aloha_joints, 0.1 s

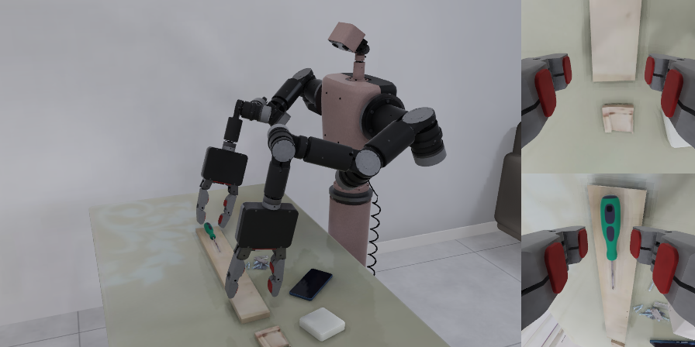R joints -31 121 -152 43 27 -79 -23, 542 -20 59, 32 19 -93, -95 10 -30, 65. L joints -155 -75 124 -50 -42 95 77, 556 460 72, 17 -11 -98, -98 6 -17, 106. Camera 952 1615 857, -32 -88 -34, -94 34 0
[-2.710, -1.302, 2.162, -0.876, -0.735, 1.664, 1.336, 1.00, -0.545, 2.118, -2.645, 0.753, 0.471, -1.375, -0.404, 0.61]

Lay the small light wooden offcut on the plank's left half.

[-2.710, -1.302, 2.162, -0.876, -0.735, 1.664, 1.336, 1.00, -0.505, 2.128, -2.626, 0.737, 0.492, -1.390, -0.414, 0.87]
